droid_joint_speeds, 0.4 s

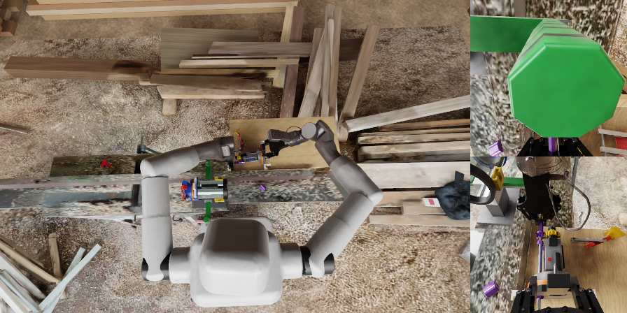R joints 79 48 -101 -68 48 -6 63, 473 -150 187, -4 72 -69, 100 6 0, 44. L joints -94 4 127 -69 114 -42 34, 442 6 99, 3 -10 -99, 100 6 2, 11. Camera 55 -8 1349, 32 0 -95, -3 -100 -1

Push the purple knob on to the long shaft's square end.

[0.11, 0.31, 0.01, -0.14, 0.06, 0.02, 0.24, 0.36, 0.00, 0.00, 0.00, 0.00, 0.00, 0.00, 0.00, 1.00]
